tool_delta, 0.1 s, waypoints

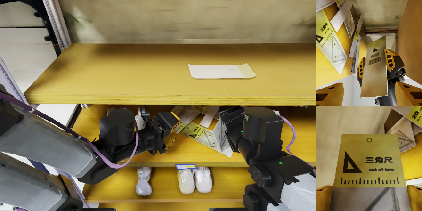R 218 410 406, 2 33 94, 42 85 -31, 73. L 45 396 361, 83 16 54, 17 -99 4, 50. Camera 526, -1 65 76, 100 1 0

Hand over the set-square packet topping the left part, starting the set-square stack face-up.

R534537498490502462490 L509480491513505534499
